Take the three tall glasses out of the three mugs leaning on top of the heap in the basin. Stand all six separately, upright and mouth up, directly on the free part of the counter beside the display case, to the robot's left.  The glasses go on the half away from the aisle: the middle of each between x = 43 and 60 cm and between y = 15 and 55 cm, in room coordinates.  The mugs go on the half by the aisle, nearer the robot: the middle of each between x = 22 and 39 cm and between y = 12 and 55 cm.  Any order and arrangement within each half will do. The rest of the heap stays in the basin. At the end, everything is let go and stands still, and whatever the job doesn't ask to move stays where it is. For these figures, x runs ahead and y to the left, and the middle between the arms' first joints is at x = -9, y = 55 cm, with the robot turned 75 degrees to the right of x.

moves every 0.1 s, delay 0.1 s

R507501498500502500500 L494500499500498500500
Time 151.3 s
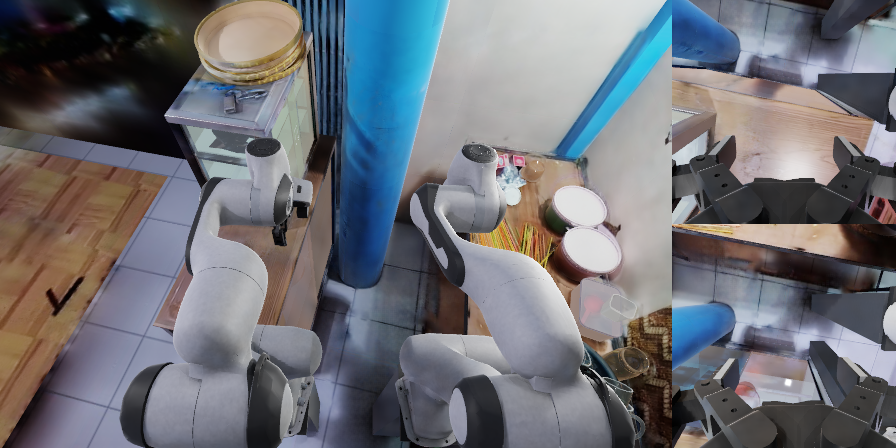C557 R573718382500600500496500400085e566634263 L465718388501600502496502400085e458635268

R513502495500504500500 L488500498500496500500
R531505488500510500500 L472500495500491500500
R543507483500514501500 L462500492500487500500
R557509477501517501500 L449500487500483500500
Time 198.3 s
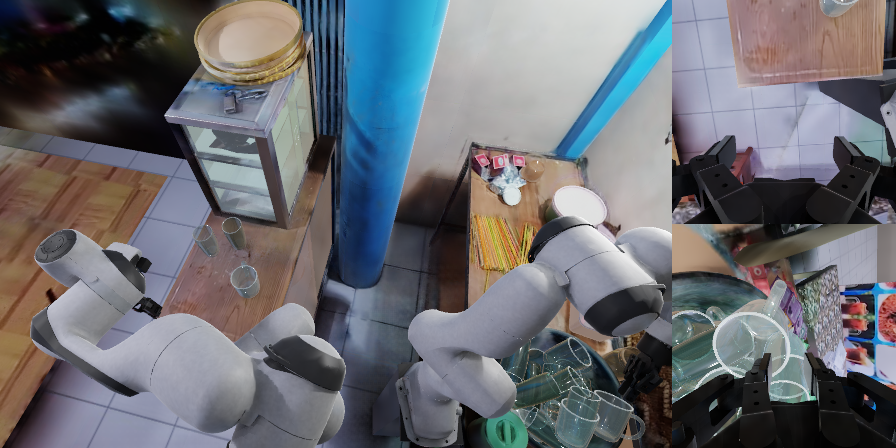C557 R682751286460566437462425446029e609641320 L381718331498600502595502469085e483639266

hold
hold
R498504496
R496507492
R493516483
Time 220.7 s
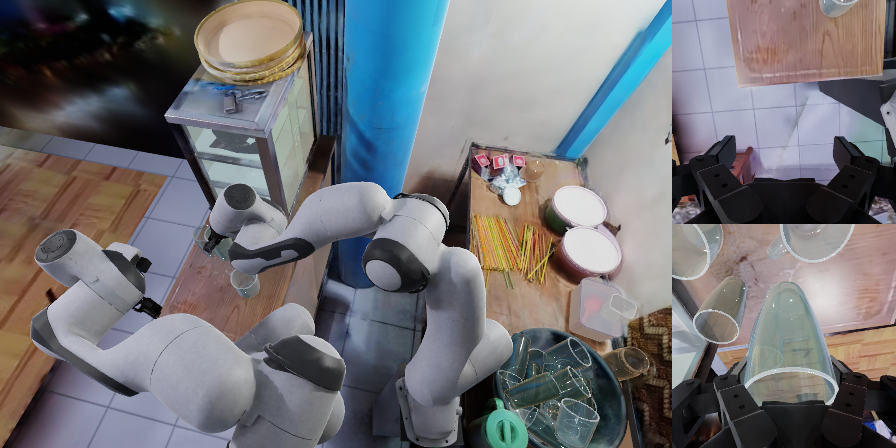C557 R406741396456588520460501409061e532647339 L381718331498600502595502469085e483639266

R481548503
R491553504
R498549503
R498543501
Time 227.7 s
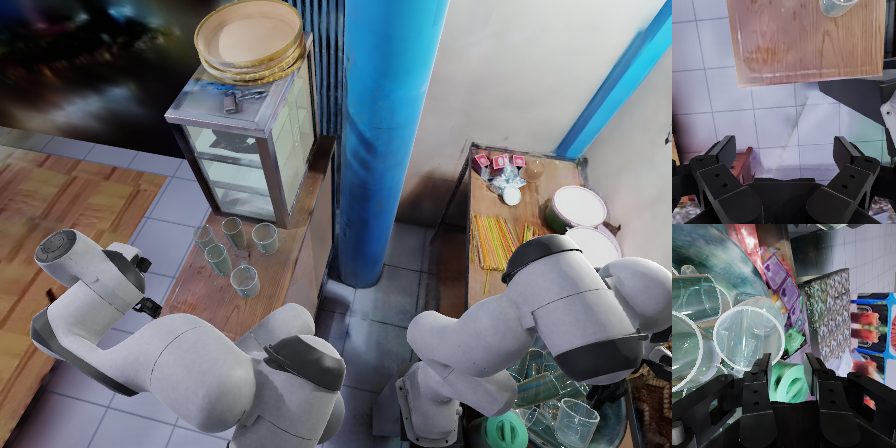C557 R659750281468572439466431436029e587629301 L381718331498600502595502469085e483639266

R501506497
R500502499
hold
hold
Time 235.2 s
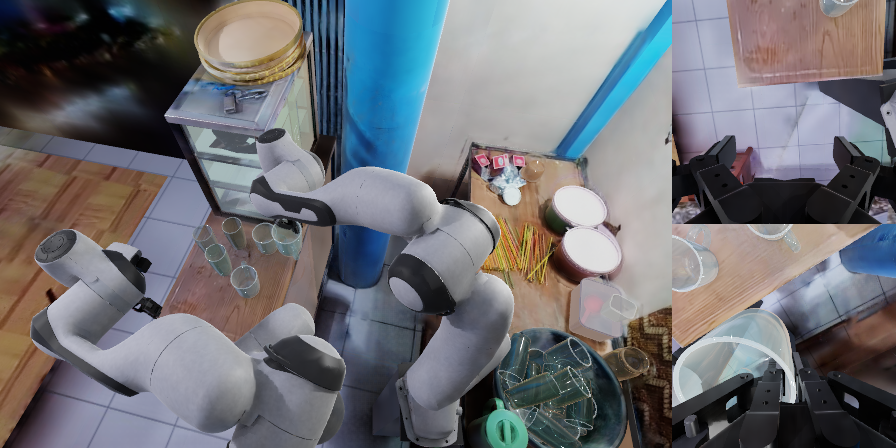C557 R468733398510598486567504574006e544635326 L381718331498600502595502469085e483639266

R464543509498493500494
R481552506500496501494
R489554503500499501494
R498554501
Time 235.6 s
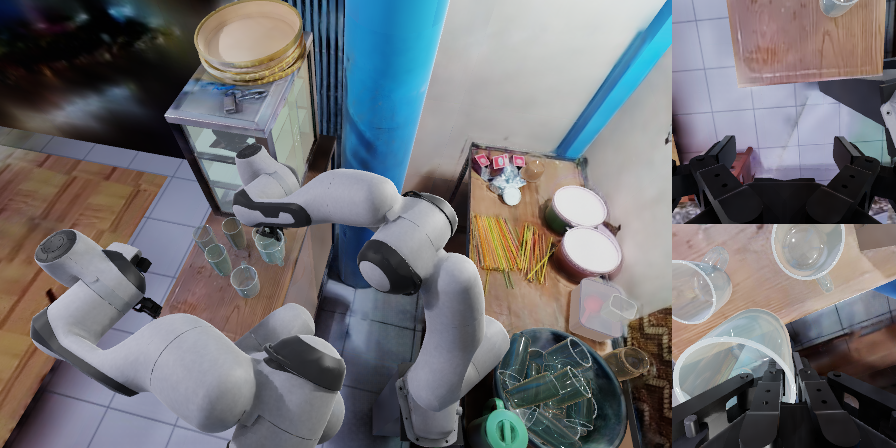C557 R455752401511598484559506580006e533646338 L381718331498600502595502469085e483639266

R499554502
R499552501
R500548500
R499535501
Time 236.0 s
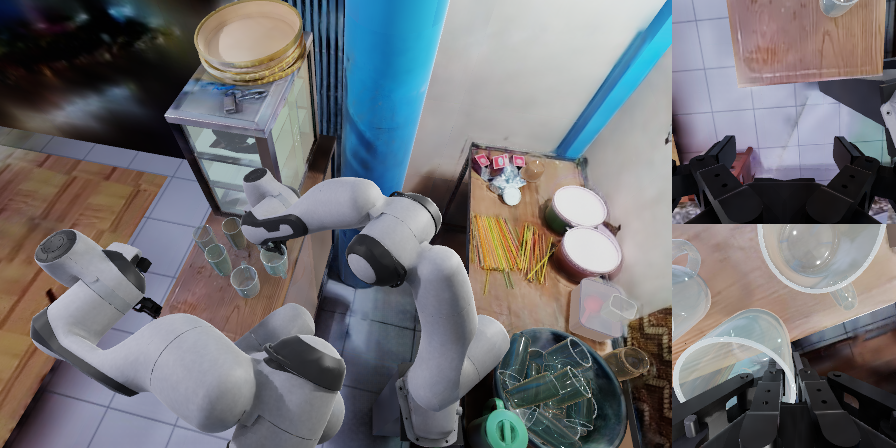C557 R455774401511598484559506580006e529653344 L381718331498600502595502469085e483639266

R499524502
R499513501
R499509501e495504499
R500507500
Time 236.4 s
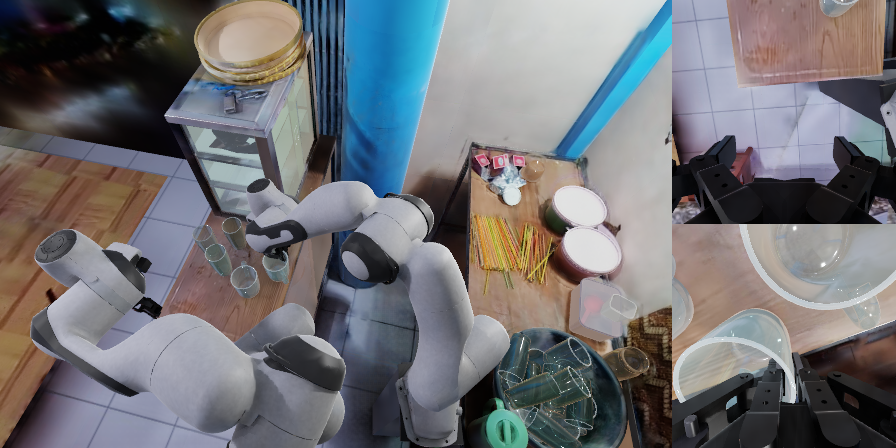C557 R455783401511598484559506580006e527657347 L381718331498600502595502469085e483639266

R500506500
R500506500
R500507500
R500507500
R500506500
R500506500
R500507500
R500504500500500500518
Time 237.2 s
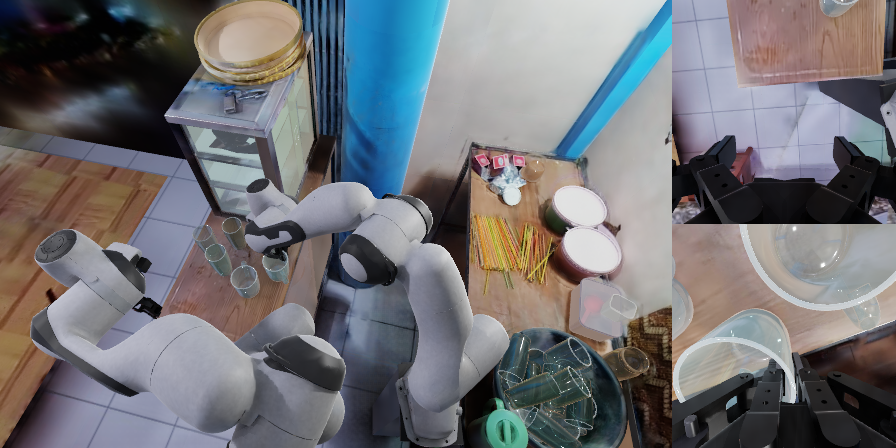C557 R455783401511598484559506580006e526657347 L381718331498600502595502469085e483639266

R501501500500500500518
R501500500500500500517
R501499500500500500507
R500493501
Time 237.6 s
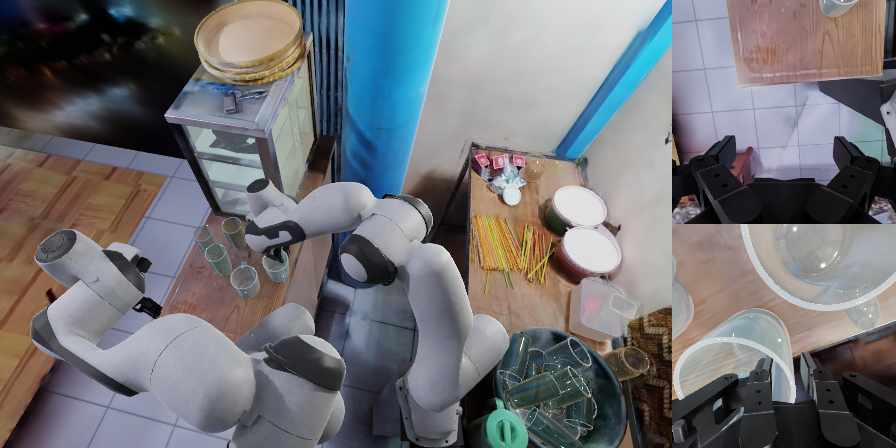C557 R455783401511598484559506581024e526657346 L381718331498600502595502469085e483639266

R500488501
R499469502
R498455502
R502440500502499505500
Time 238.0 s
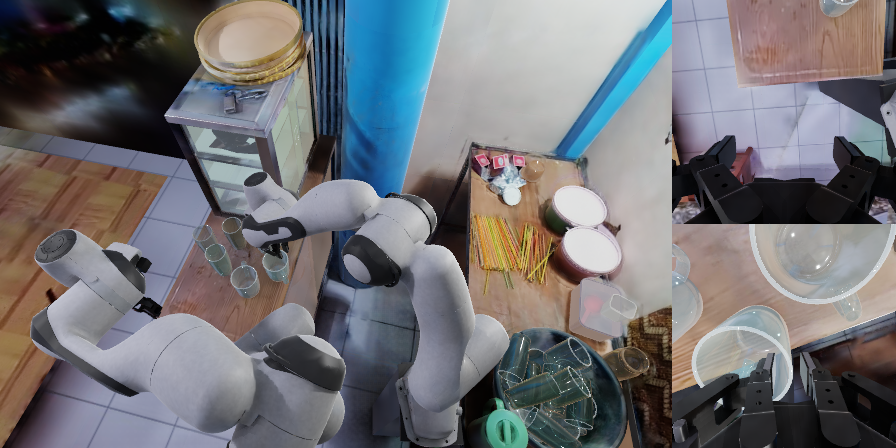C557 R455773402512598485559506581023e529653343 L381718331498600502595502469085e483639266

R507436498504497510500
R519447489509495518509
R525459484512492524509
R531470478514491529533
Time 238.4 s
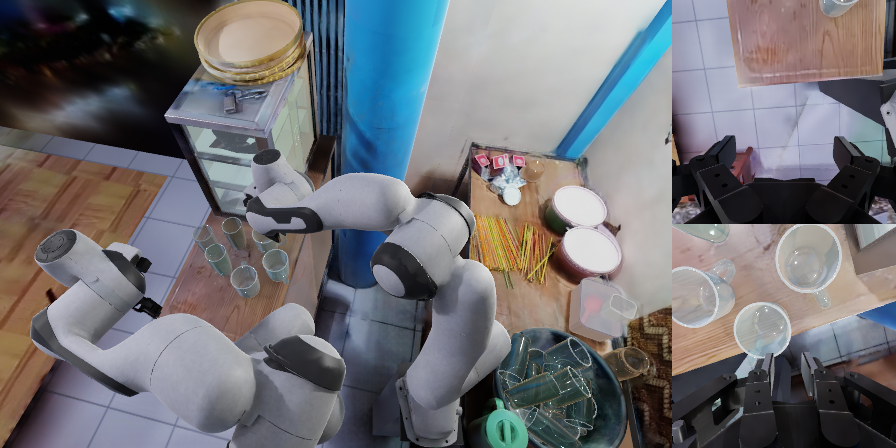C557 R458747401493600495551508585029e541638330 L381718331498600502595502469085e483639266

R529473479512491528526
R518483488508495518523
R514485490507495515535
R514481491509494519525
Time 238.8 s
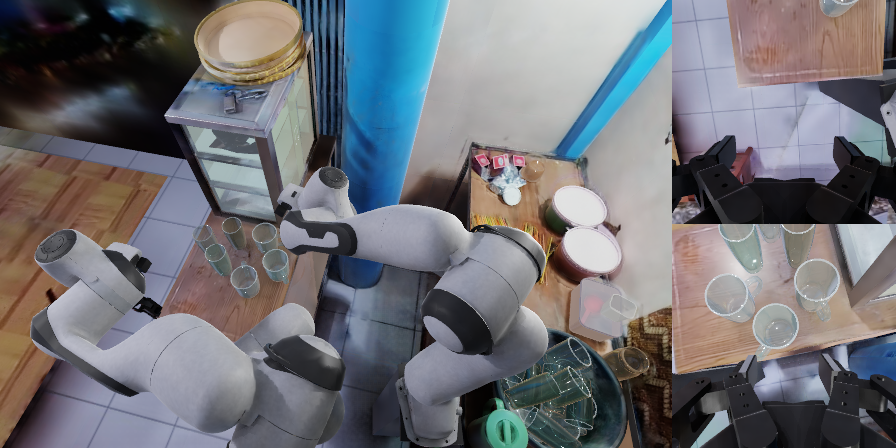C557 R467736394461592509538507592056e557627306 L381718331498600502595502469085e483639266

R519483490507496517526
R514489490504497510521
R501498499502499504511
R501502502
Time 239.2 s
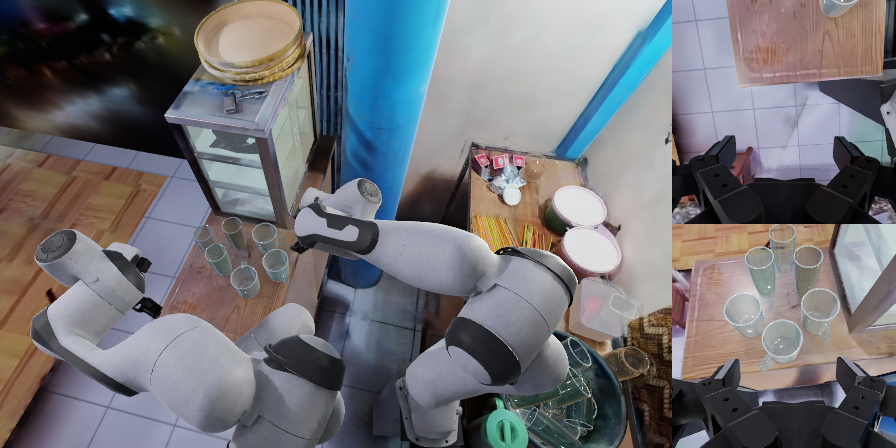C557 R472729390444582514531505595084e563626297 L381718331498600502595502469085e483639266

R502503502
R501502501
R501502501
R501502501
hold
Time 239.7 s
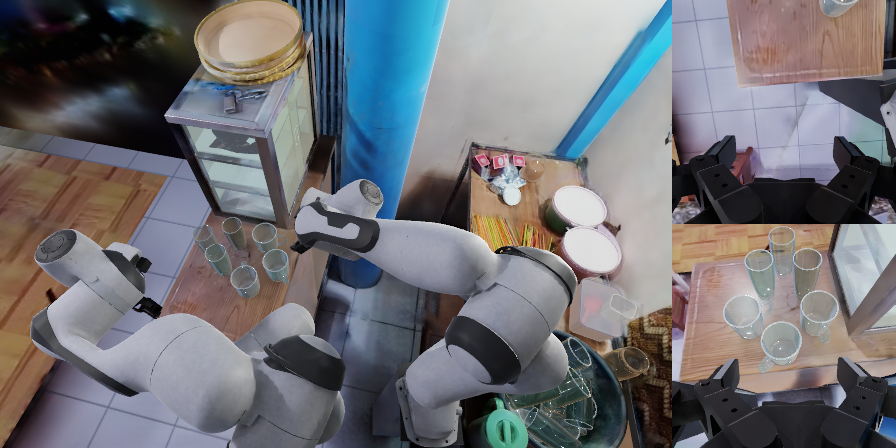C557 R472730391443581514531505595085e563626297 L381718331498600502595502469085e483639266

hold
hold
hold
hold
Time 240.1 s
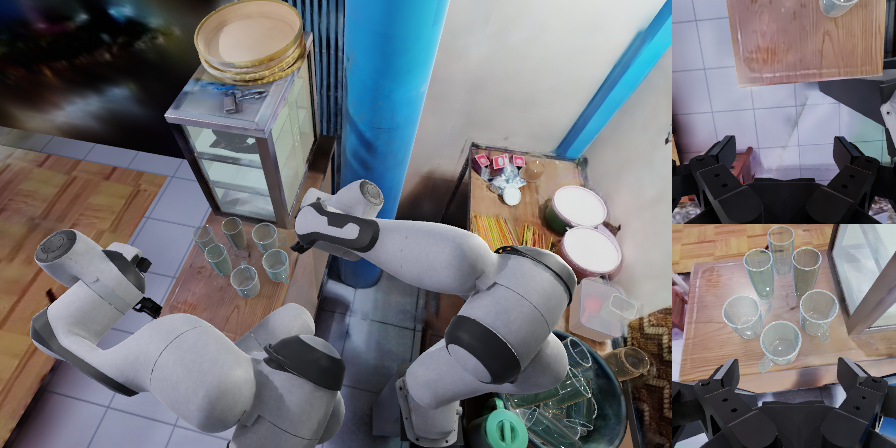C557 R472730391443581515531505595085e563626297 L381718331498600502595502469085e483639266

hold
hold
hold
hold
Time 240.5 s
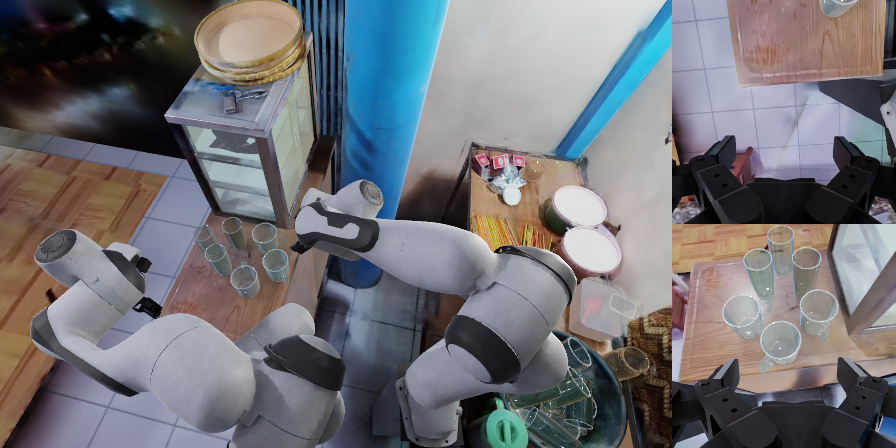C557 R472730391444581515531505595085e563626297 L381718331498600502595502469085e483639266

hold
hold
hold
hold
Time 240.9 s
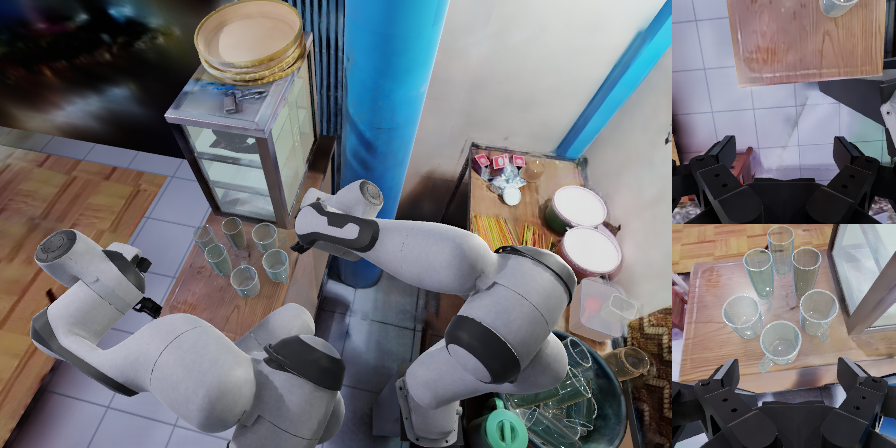C557 R472730391444581515531505595085e563626297 L381718331498600502595502469085e483639266

done
